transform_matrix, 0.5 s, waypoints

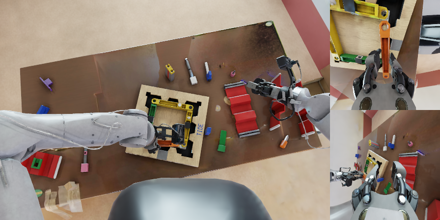R 545 -291 170, 50 69 -52, 25 -69 -68, 37. L 328 48 85, 0 -26 -97, -100 0 0, 22. Camera 190 16 1005, 28 1 -96, 4 -100 0
right matrix: 0.828 0.253 0.500 0.545 -0.205 -0.692 0.692 -0.291 0.521 -0.676 -0.522 0.170; gripper: 0.037
left matrix: 0.005 -1.000 -0.003 0.328 -0.966 -0.004 -0.260 0.048 0.260 0.004 -0.966 0.085; gripper: 0.022

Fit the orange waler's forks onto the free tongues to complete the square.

right matrix: 0.829 0.253 0.499 0.545 -0.206 -0.692 0.692 -0.291 0.520 -0.677 -0.521 0.170; gripper: 0.038
left matrix: 0.003 -1.000 -0.001 0.328 -0.966 -0.003 -0.259 0.048 0.259 0.001 -0.966 0.070; gripper: 0.000
